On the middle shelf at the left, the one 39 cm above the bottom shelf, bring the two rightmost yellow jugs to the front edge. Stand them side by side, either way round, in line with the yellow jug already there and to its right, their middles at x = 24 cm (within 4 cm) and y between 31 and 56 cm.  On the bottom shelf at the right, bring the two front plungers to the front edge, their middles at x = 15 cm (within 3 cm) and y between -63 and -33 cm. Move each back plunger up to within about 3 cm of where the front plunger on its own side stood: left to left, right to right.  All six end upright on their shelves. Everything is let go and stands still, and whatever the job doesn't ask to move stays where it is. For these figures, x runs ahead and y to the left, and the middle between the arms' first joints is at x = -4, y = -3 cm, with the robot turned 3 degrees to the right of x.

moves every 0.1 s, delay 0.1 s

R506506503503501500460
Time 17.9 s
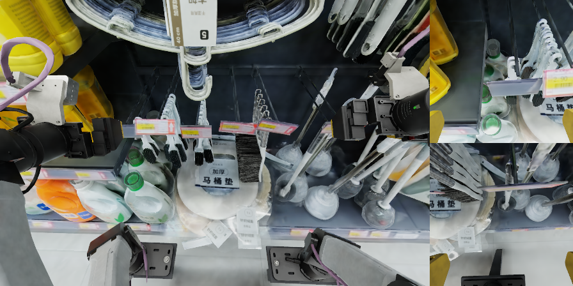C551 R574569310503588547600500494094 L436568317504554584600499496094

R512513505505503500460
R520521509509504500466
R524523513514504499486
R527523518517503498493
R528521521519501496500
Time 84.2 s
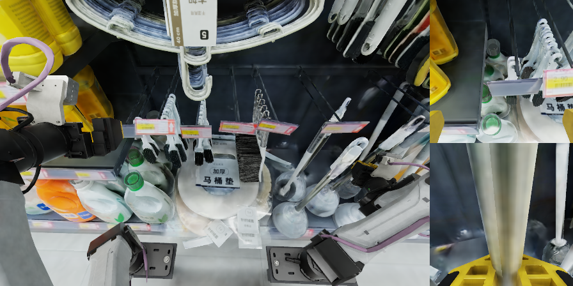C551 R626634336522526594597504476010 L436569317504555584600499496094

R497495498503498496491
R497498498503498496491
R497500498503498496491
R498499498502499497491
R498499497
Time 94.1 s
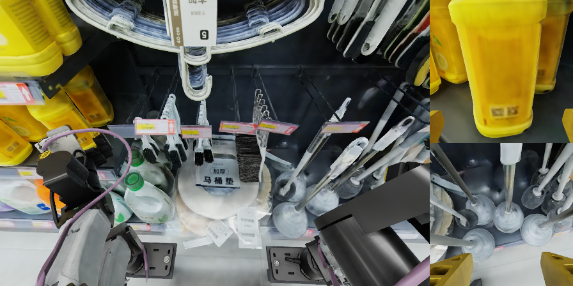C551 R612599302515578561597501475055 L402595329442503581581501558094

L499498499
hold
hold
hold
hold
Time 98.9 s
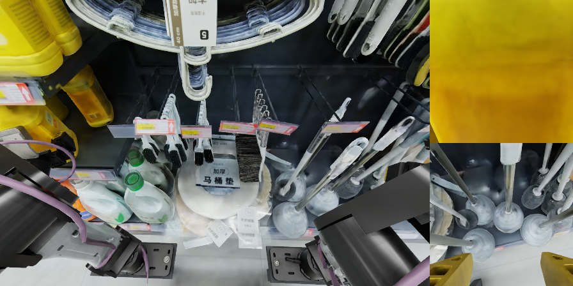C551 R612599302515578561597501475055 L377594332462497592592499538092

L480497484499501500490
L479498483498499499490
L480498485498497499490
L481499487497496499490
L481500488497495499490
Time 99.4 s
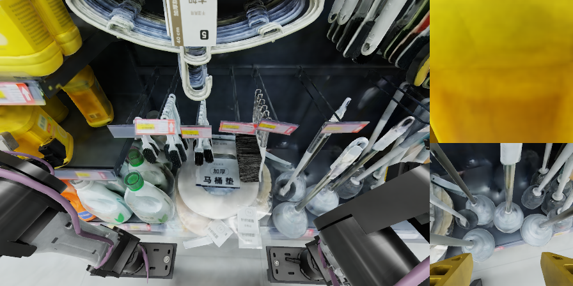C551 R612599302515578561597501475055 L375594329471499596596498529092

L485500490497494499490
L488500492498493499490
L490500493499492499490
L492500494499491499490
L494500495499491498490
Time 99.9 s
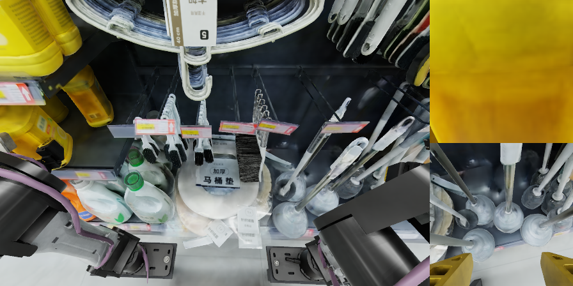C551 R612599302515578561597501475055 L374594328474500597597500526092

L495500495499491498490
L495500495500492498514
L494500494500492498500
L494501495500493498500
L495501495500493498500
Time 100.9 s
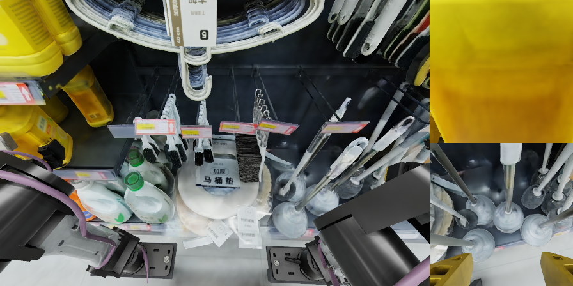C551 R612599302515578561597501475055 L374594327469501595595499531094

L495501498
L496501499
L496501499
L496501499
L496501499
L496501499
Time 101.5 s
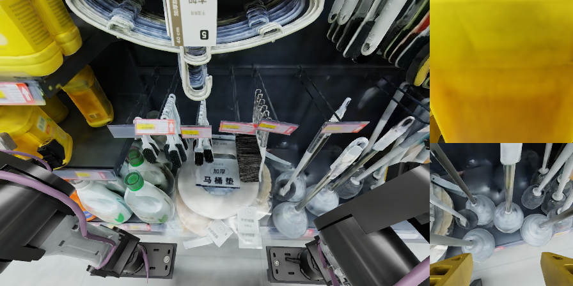C551 R612599302515578561597501475055 L374594327468501595595498532094

L497501499
L504501489
L511501480
L524501473
L537500474500502501500
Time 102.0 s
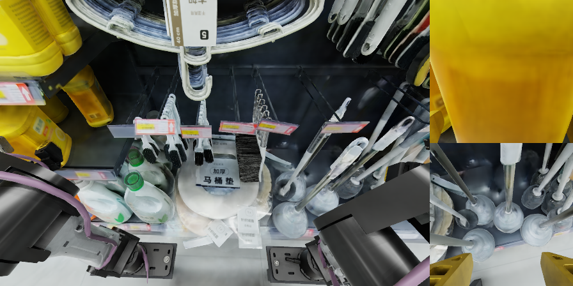C551 R612599302515578561597501475055 L373595321460501592592498540094

L543501484501506501500
L550503503501510501500
L553506518501512499500
L557507525502511499500
L546505522502510499500
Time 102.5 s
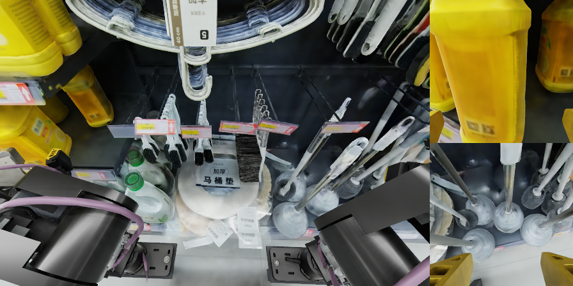C551 R612599302515578561597501475055 L387594318456497590590501544094

L536506526501508498500
L530506533500507497500
L535507541499508497500
L529505543498506498500
L519504543498503498500
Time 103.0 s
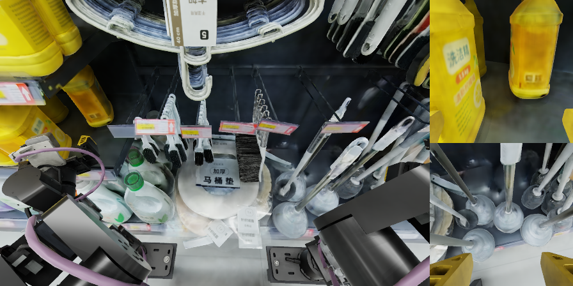C551 R612599302515578561597501475055 L398595331460497591592499540094

L511500546497502499500
L507492536500503502500
L506484533502503504500
L507483531503505505500
L509485535502506504500
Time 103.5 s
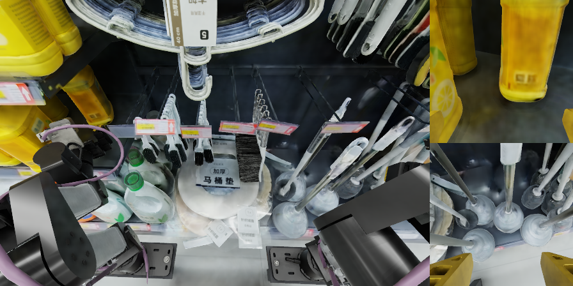C551 R612599302515578561597501475055 L398598342454504589589498546094

L512486533502508504500
L513487526503509504500
L513487523503509504500
L514488521503510503500
L516487522503511503500
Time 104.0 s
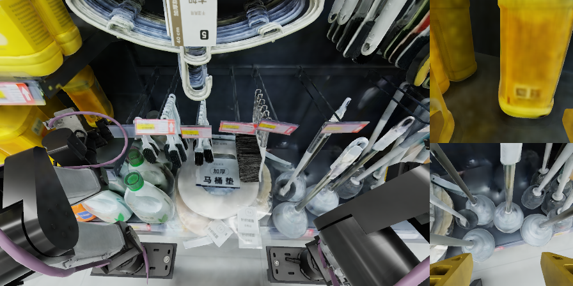C551 R612599302515578561597501475055 L395598350450505587587499550094

L517488522503511503500
L517490522502512503500
L517490522502512503500
L517490520503512503500
L519491517502512503500
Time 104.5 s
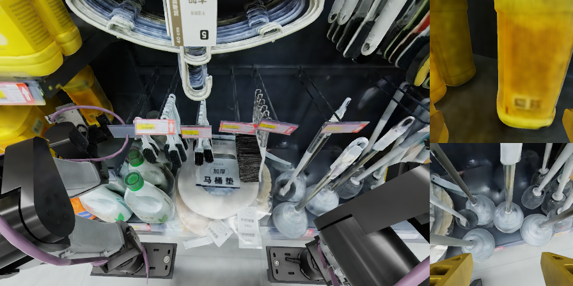C551 R612599302515578561597501475055 L394597353450505586586499551094

L519491515502512502500
L519490514503512503500
L519490514503513502500
L520491513502513502500
L518492512502512502500
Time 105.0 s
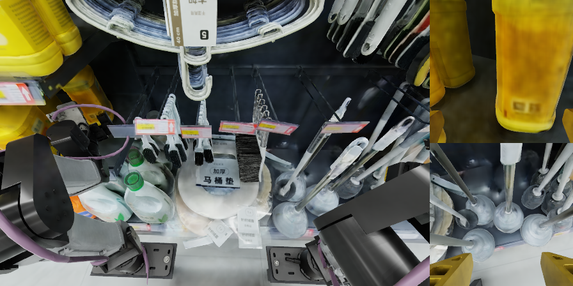C551 R612599302515578561597501475055 L395596355450504586587499550094

L516494510502511502500
L513496507501509501500
L510498505501507501500
L507499503500505500500
L504500502
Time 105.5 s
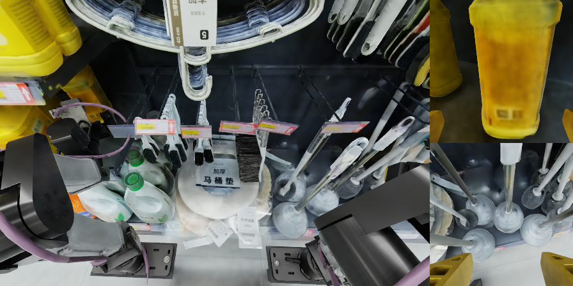C551 R612599302515578561597501475055 L398594357457502590591500543094

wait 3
L499501499
L499501499
L499501499
L499502499
L499502499
L499501499
hold
hold
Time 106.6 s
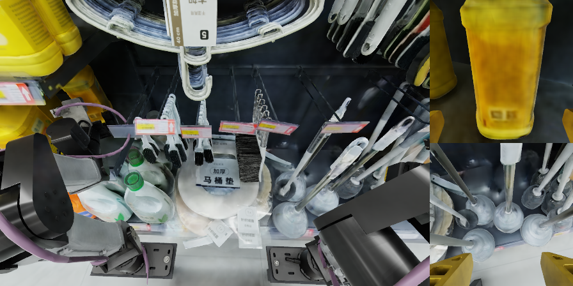C551 R612599302515578561597501475055 L399595358459502591591500541094

L498500507
L496499514
L493500522
L491502526
L489502525
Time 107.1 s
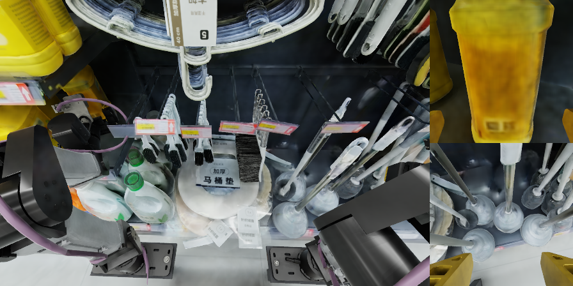C551 R612599302515578561597501475055 L398595363460503592592500540094

L489500523
L491500517
L492502514
L494503512
L494503511
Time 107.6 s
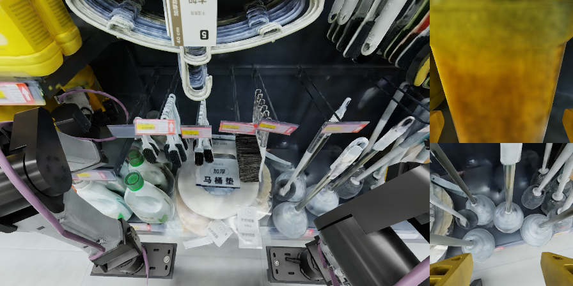C551 R612599302515578561597501475055 L395594371460503592592500540094

L495502510
L495502509
L494503509
L495505508
L496506506
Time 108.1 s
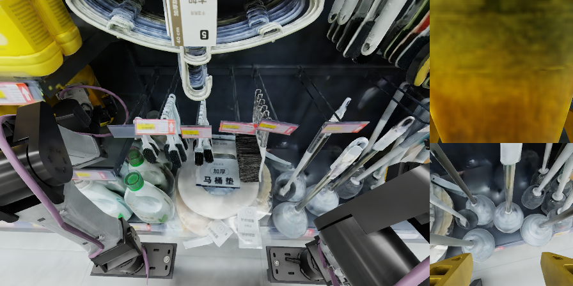C551 R612599302515578561597501475055 L393593374460502592592500540094

L497506503
L498505502
L498505501
L498505501
L498506501
L498505501
L499502501
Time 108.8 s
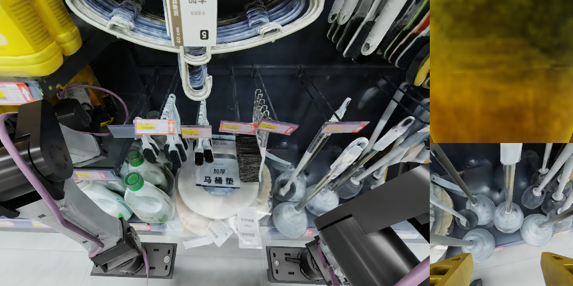C551 R612599302515578561597501475055 L393595375460503591591500541094

hold
L500497500
hold
hold
hold
L500499500501501500460
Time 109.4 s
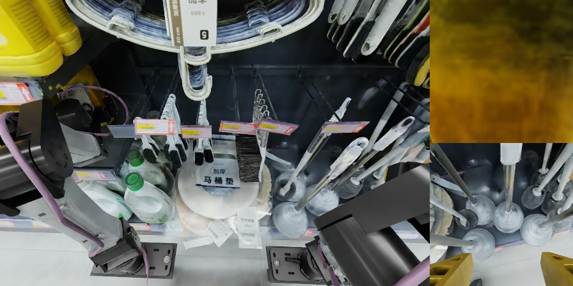C551 R612599302515578561597501475055 L392595375459503591591500541094

L500498500501501500460
L501499500501501500460
L500498500501500501460
L502496494501500501460
L504494489
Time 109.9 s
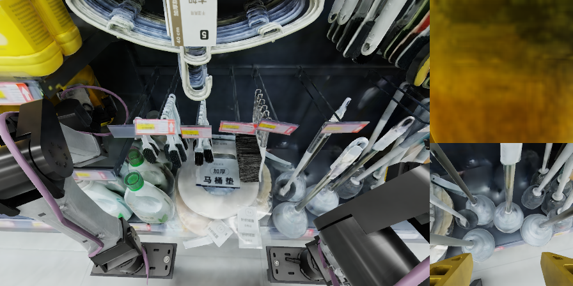C551 R612599302515578561597501475055 L392595375459503591591500541090

L507494479
L510494469501501500490
L513494459
L514494455
L513494452
L513493452
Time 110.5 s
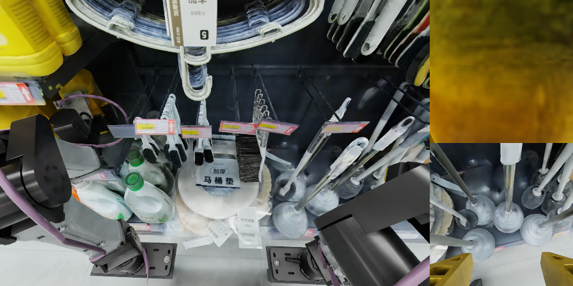C551 R612599302515578561597501475055 L397595364460504592592500540090

L512493452
L511493452502501501490
L510492452
L510492455
L508492468
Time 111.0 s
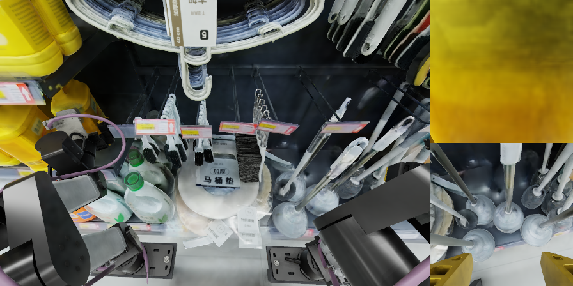C551 R612599302515578561597501475055 L402595343461505592592500539090

L508492473
L507492477503500501490
L507492475504500501490
L505491482504500501490
L504492485504500501490
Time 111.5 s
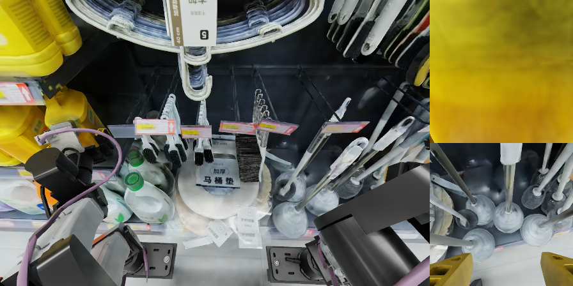C551 R612599302515578561597501475055 L405595335461505592592500539090

L504492487504500501490
L504493486504499501490
L504493487504499501490
L503493490504499501490
L502494491503499501490
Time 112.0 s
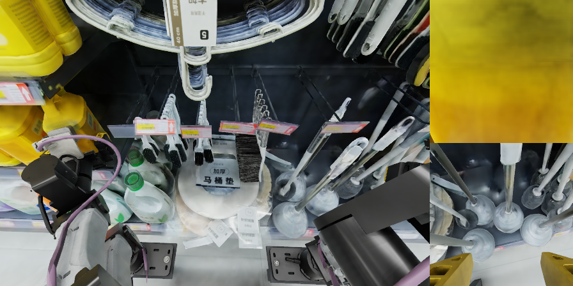C551 R612599302515578561597501475055 L406596331461505592592501539090

L502495490503499501490
L502496490503499501490
L502496492503499501490
L501496495503500501490
L500496496503500501490
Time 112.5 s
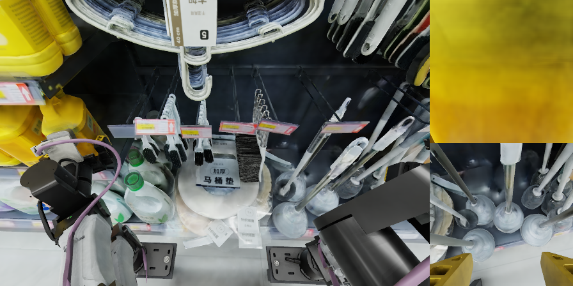C551 R612599302515578561597501475055 L407596329461505592592501539090

L500496496503500501490
L500496497503499501514
L500496497503499501506
L500496497503499501505
L500501498
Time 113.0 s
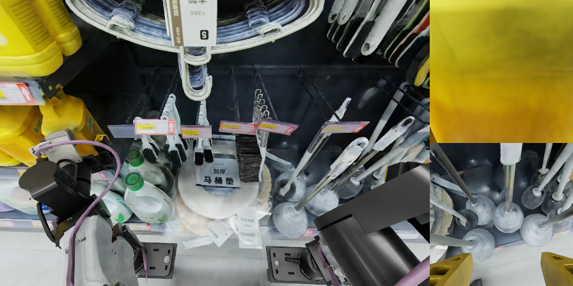C551 R612599302515578561597501475055 L407592328461499592592501539094

L500508500
L500511501497500497500
L500509501497500497500
L500507501498500498500
L501506501
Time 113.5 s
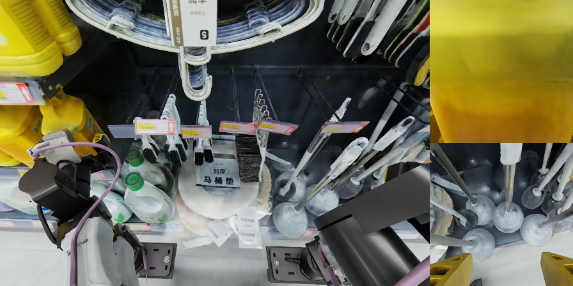C551 R612599302515578561597501475055 L407592328460499592592501540094

L500505500
L500503500
hold
hold
hold
